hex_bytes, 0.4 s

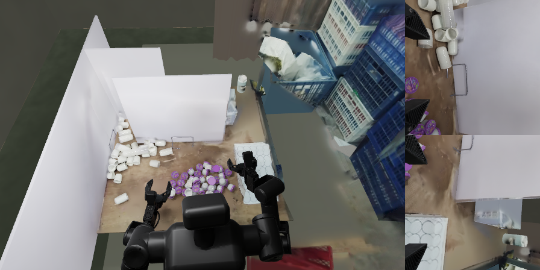R 213 1193 599, -15 57 81, 98 0 19, 108. L -227 1221 467, 10 32 94, 99 2 -11, 88. Camera 1417, 0 85 53, 100 0 0

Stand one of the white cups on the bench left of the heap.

8008008008008008000005CB94E8707AB6A2815724
